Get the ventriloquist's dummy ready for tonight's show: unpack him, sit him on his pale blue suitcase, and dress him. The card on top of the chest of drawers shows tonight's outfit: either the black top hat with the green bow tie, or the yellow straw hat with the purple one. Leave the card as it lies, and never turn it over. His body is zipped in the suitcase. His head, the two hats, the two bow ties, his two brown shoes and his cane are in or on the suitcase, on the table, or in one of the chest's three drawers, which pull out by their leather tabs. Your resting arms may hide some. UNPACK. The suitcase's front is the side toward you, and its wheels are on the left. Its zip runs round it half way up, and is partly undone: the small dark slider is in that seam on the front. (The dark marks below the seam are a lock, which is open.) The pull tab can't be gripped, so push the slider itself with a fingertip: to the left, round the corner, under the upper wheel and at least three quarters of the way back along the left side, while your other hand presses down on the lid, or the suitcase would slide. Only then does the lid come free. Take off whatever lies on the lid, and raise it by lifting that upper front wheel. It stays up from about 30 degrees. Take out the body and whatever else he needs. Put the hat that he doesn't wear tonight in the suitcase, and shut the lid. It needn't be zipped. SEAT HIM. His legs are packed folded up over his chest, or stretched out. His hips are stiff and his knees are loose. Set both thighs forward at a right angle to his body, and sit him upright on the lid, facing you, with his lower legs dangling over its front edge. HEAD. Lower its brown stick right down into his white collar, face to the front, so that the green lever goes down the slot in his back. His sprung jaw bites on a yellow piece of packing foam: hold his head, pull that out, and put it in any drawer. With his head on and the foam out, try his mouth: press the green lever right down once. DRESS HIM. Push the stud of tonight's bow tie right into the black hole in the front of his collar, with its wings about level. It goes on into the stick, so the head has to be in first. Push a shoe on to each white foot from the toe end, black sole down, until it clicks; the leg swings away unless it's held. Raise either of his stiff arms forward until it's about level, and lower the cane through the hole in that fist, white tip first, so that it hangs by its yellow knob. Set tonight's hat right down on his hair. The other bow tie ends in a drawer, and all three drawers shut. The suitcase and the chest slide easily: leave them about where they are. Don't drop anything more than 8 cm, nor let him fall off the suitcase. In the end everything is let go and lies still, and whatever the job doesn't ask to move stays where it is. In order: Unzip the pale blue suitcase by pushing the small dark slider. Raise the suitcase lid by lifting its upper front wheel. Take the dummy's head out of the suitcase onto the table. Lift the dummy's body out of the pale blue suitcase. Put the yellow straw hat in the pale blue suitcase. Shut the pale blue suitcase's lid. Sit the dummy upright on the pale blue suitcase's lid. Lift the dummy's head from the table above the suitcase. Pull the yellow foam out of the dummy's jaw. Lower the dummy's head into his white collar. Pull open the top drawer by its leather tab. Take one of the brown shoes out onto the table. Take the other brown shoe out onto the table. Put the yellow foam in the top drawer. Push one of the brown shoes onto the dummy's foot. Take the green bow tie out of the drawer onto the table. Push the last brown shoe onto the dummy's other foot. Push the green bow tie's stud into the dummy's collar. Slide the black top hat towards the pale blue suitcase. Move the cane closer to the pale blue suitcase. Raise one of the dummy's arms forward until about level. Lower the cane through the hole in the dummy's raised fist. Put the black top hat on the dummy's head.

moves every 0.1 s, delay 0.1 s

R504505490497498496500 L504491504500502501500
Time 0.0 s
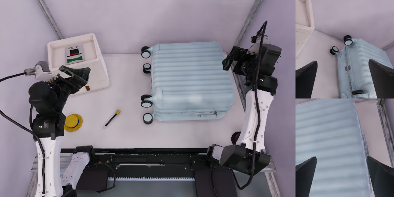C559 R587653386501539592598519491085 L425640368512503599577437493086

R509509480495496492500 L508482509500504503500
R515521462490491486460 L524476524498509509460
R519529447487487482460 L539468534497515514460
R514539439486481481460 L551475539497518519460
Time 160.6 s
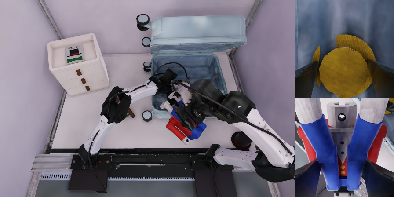C559 R531672329456582536564501577067 L536735387571570505505502400085

L501496500
L501496500
L500496500
L500496500
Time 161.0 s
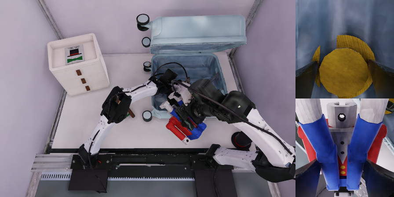C559 R531672329456582536564501577067 L536735387571570505506501400085

L500496500
L500496500
L500496500
L500496500
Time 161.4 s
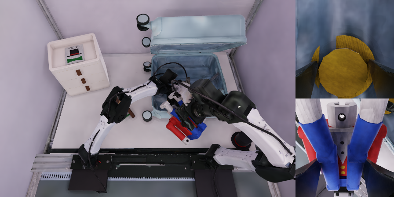C559 R531672329456582536564501577067 L537735387571570505506501400085

L500496500
L500497500
L500497500
L500497500
L500497500
L500497500
L500497500
L500497501
L500497501
L500497501
L501497500
L500498500
hold
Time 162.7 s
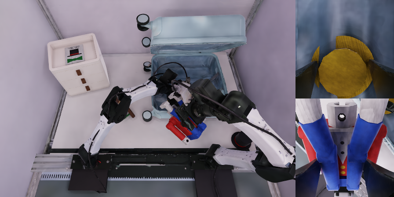C559 R531672329456582536564501577067 L537734387572570505505501400085

hold
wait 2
L496494500
L491488499
L480473500501501500500
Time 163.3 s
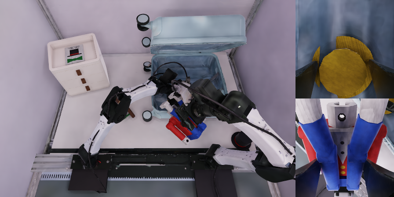C559 R531672329456582536564501577067 L537733386572569505505501400085

L471460500503502499500
L460449505506505497500
L454445508509507496500
L452446508511509495500
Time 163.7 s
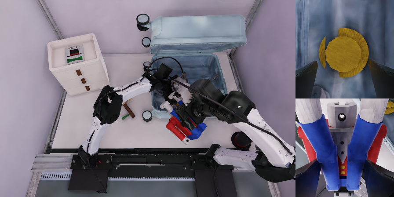C559 R531672329456582536564501577067 L529720387574567507504505400085

L453450504512510494500
L455453501513510494500
L456454501515510493500
L458451504519510491500
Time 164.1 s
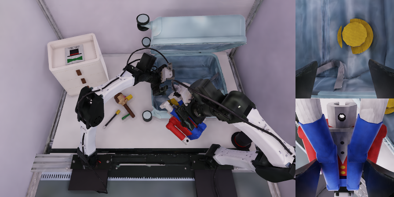C559 R531672329456582536564501577067 L512698390581558512500521402085

L460450506521509490500
L462448510525509490500
L466446513529509490500
L468445516533508490500
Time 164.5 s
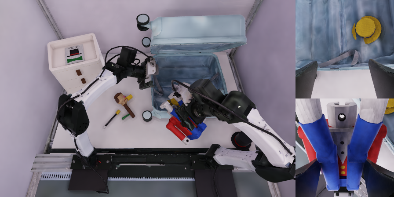C559 R531672329456582536564501577067 L500682392586547518498540408085

L468445517536507491500
L469445518538506493500
L471443520540505494500
L474444521540504496500
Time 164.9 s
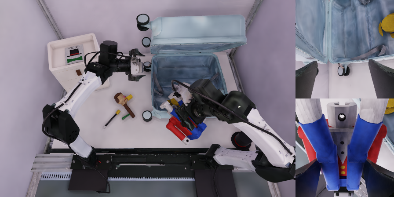C559 R531672329456582536564501577067 L487661397592528529501572430085

L475447522541503498500
L479450525541502500500
L481450528541501501500
L486450533541500502500
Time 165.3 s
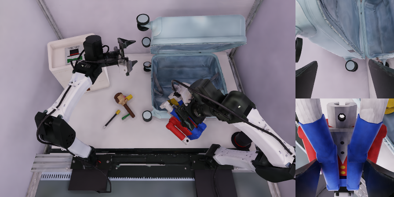C559 R531672329456582536564501577067 L479645402593512535502593462085

L489446537543498502500
L497447547544497502500
L503454556543496502500
L504472547531496502500
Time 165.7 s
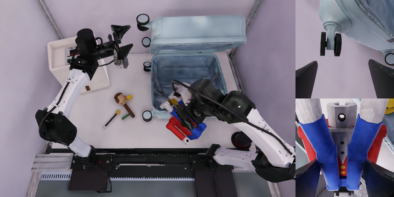C559 R531672329456582536564501577067 L477629411593498538502600501085

L502485533520496501500
L498493518511496501500
L497492513507496500500
L497496514504497500500
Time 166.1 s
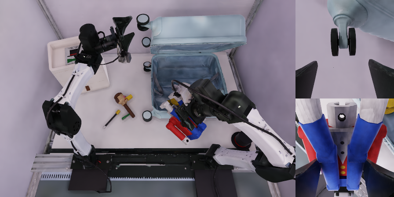C559 R531672329456582536564501577067 L478626416592493537501599515085

L497498514503497500500
L498500513502497500500
L498505512
L498506509
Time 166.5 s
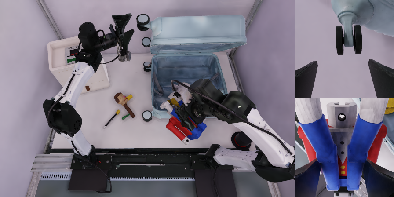C559 R531672329456582536564501577067 L478625418592492538501598519085

L498502505
L498499502
L499498500
hold
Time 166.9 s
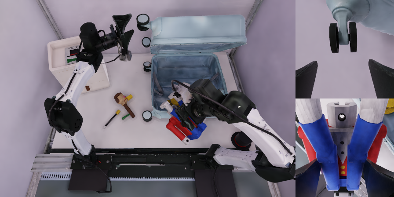C559 R531672329456582536564501577067 L478626420592492539501598519085

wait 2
L504501499498500500500
L508502500496500500500
L516503502494501500500
L522507505492501500500
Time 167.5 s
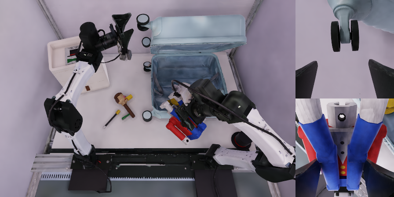C559 R531672329456582536564501577067 L477624420591491541501598520085

L522512505492501500500
L524515506491501500500
L520513506492501500500
L519508507494501500500
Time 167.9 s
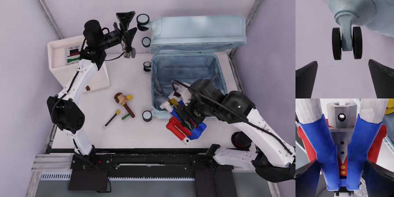C559 R531672329456582536564501577067 L483624422591492541500598518085

L516507503494501500500
L516508502494502500500
L515508501494502500500
L516508502495502500500
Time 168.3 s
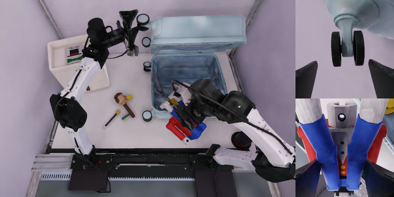C559 R531672329456582536564500577067 L485623423591492542501598518085

L517509503494502500500
L517509503494502500500
L515509502494502500500
L512509500495502500500
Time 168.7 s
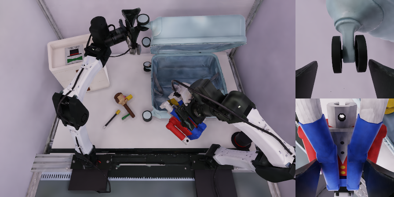C559 R531672329456582536564500577067 L488623425591492541501598517085

L510509498495502500500
L510509498495502500500
L510509498495502500500
L510509497495502500500
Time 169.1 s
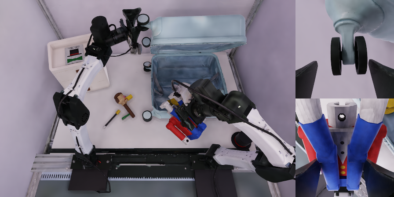C559 R531672329456582536564500577067 L488623425591492542501599517085

L508508498495502500500
L505506499496501500500
L501504501
L500502501
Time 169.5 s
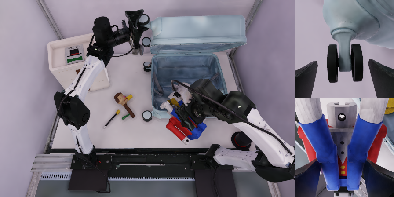C559 R531672329456582536564500577067 L490625424591494540501599513085

hold
L500498499
L500498499
L499498499
L500498499
L500498499
L500498499
L500498499
L500498499
L500498499
L500498499
L500498499
L500498499
L499498499
L499498499
L499498500
L499498500501500500460
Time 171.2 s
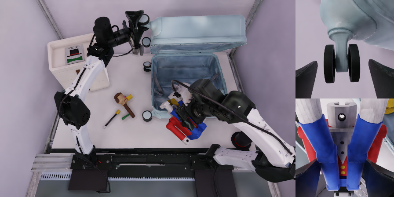C559 R531672329456582536564500577067 L490626425591495541501599512085

L499498500501500500460
L499498500501500500460
L500498499501500500460
L500499500501500500460
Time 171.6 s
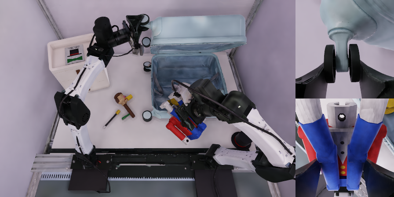C559 R531672329456582536564500577067 L490626425591495541501599512044

L499499500501500500460
L500499499501500500460
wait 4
L500503493497500500490
L500507486494500500490
L500517473486500500490
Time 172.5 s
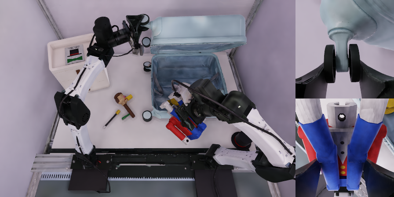C559 R531672329456582536564500577067 L490626424591495541501599512044

L500525461480501500490
L500532455474501500490
L500535453472501500490
L500537453471501500490
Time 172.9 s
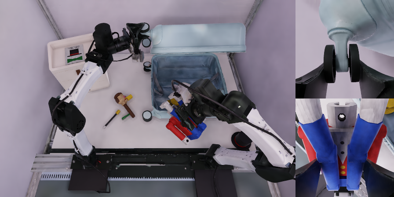C559 R531672329456582536564500577067 L490633414591502541500600494044

L500539454470501500490
L500541455469500499490
L500542455469501499490
L500544456468501499490
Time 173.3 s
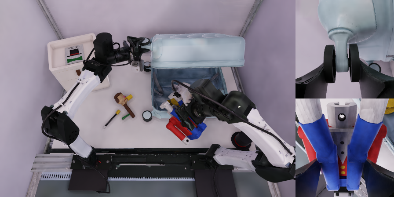C559 R531672329456582536564500577067 L490644402591513540500595469044

L500545457468501499490
L500547458467501499490
L501549458466501499490
L501551459464501499490
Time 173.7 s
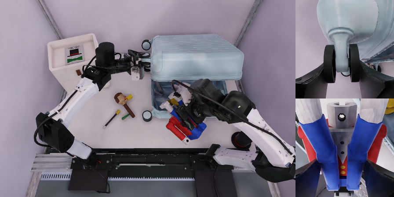C559 R531672329456582536564500577067 L490656392591523535500584446044

L501553460463501499490
L501555461461501499490
L501558461459501499490
L501558464457501499490
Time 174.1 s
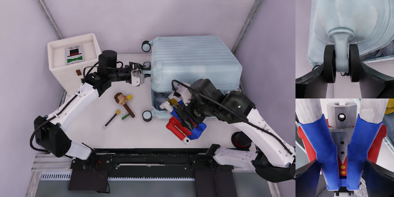C559 R531672329456582536564500577067 L490668383591532528500566425044

L501558465456501499490
L501556469456501499490
L501555471455501499490
L501549475460501499490
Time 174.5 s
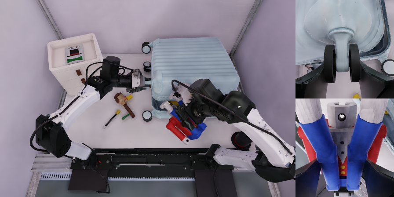C559 R531672329456582536564500577067 L490679376591538518500543410044

L502542479466501499490
L502536484474501499490
L502531488479501499490
L502529490482501499490
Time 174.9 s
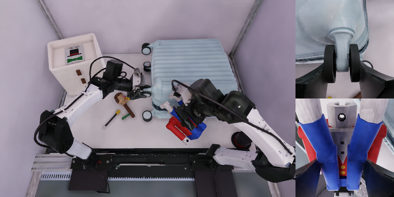C559 R531672329456582536564500577067 L490688371591542507500518402044

L502528491483501499490
L501522493486500499490
L501518496490500499490
L501513498493500499540
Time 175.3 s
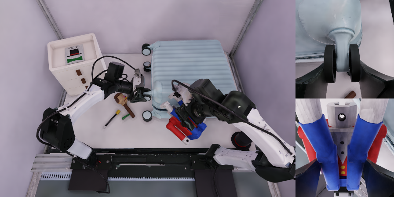C559 R531672329456582536564500577067 L490692369590543502500506400044

L501512499494500499540
L501512499494500499540
L499514496493501500506
L499514493492501501500
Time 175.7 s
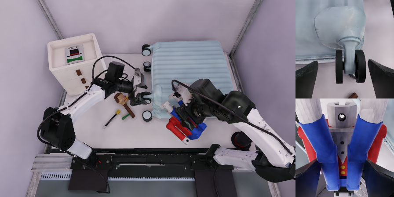C559 R531672329456582536564500577067 L491693370591541503501507400085

L499510492494501500500
L499504494496501500500
L499501495
L500498498
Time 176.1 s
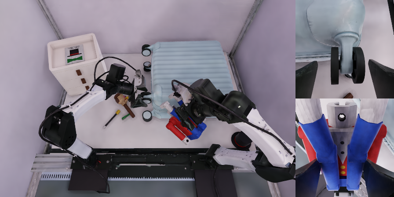C559 R531672329456582536564500577067 L491696369591542501500502400085

L499498499
L499498499
hold
hold
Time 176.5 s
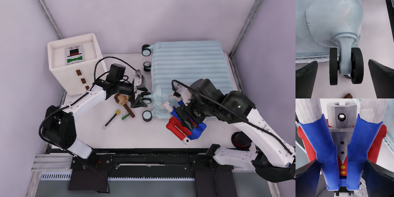C559 R531672329456582536564500577067 L491696368591542500499501400085

hold
L500498501
L500497501
L500497501
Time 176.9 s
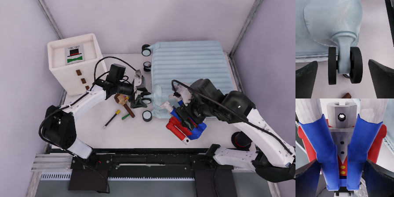C559 R531672329456582536564500577067 L491696368591542499499500400085

L500497502
L500497502
L500497502
L500497502
L500497502
L500497502
L500497501
L500497501
L500497501
L500497501
L500497501
L500498501
L500498501
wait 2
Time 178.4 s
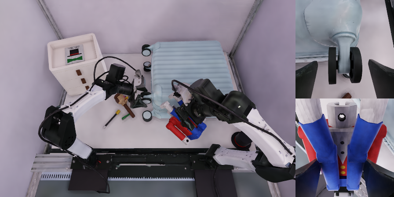C559 R531672329456582536564500577067 L491695368591542500499501400085

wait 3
R498491504501502500490
R497482509502504501490
R493467524504510503490 L493498501
R490455538507516505490 L486494501
R488453551508523505490 L474486501499500499500
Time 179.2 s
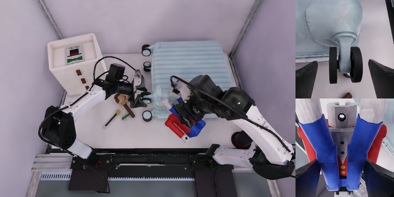C559 R529665334456580540567500574067 L489695369591542501501501400085

R489458558509527505490 L466478499
R492466562508529504490 L476462499493499494500
R495471565508531504490 L489450499487497489500
R498473569509532505490 L507443504480496485486
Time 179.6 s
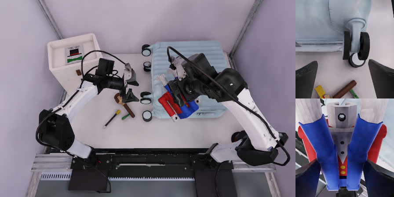C559 R524655349463576553581498559067 L480686374591541507506503400085

R499474571510533506490 L515440512474494482486
R503479573511533506490 L522446523468493481489
R505481575512534507490 L526457535462492480500
R508491574512534506490 L530469541458494481500
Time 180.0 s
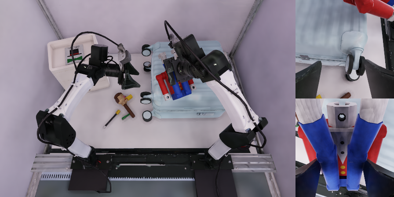C559 R523651372481573566595497530067 L484664380597525508513483402071

R510497574511534506490 L533473543457496481500
R509496553510526505490 L534475541457499482500
R508490533509518504490 L536476537458501482500
R506483515510511504490 L538481532458504484500
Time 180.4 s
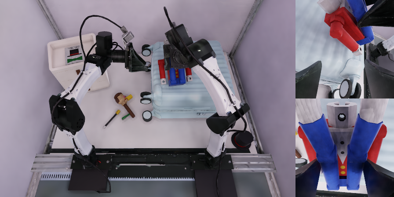C559 R524656389496571570600498508067 L492658393599513508513450415071

R506480507509507503490 L538485528458506485500
R505483507508506502490 L530490515469506489500
R505483506508505502490 L521495503480506493500
R504484506507505502490 L512496495489504496500
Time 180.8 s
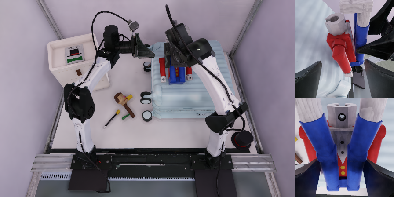C559 R525654390499569572600499503067 L501655403600502504504421439071

R503488504506503502490 L508495495495504497500
R501491502504502501490 L508499497497503498500
R500496501 L508502497498503499500
R500498498 L507504499
